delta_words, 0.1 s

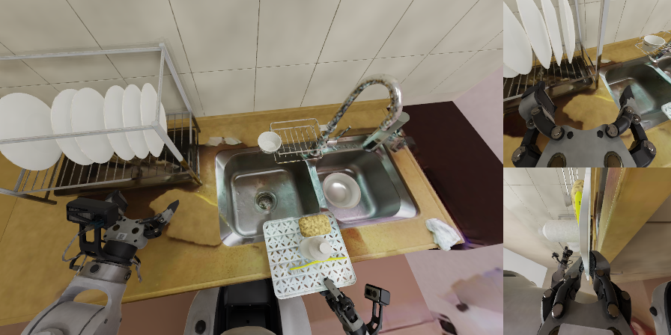R 232 605 -85, -49 -2 87, -1 100 2, 6. L -229 425 115, 13 25 96, 99 1 -14, 121. Camera 637, 2 91 41, 100 -3 0

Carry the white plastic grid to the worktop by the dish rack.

R left 1 up 8 tipaway 0 close 6
